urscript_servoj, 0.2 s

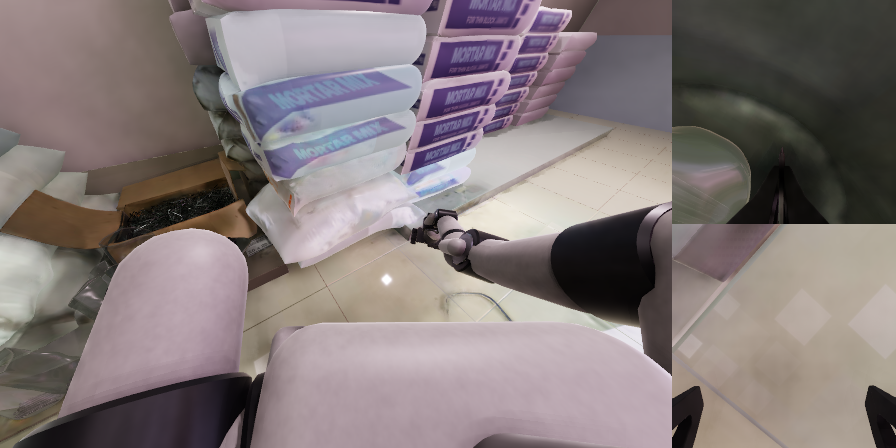R joints -30 -1 28 -40 -10 49 -4, 590 -329 81, 33 -11 -94, -30 -95 0, 89. L joints -5 37 11 -75 -33 40 -72, 450 500 86, 10 -9 -99, -45 -89 4, 2. Torso joints 19. Base. Camera 66 61 738, 71 0 -71, 0 -100 -1
servoj([-0.5228, -0.0234, 0.4964, -0.7006, -0.1743, 0.8523, -0.0632]) # right
rq_move(2) # right
servoj([-0.0870, 0.6460, 0.1886, -1.3111, -0.5774, 0.6930, -1.2536]) # left
rq_move(248) # left
set_torso([0.019])
set_base([0.000, 0.000, 0.0000])

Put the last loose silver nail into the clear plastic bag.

servoj([-0.0516, 0.6649, 0.1871, -1.3922, -0.5745, 0.7471, -1.2930]) # left
rq_move(255) # left
set_base([0.000, 0.000, -0.0005])
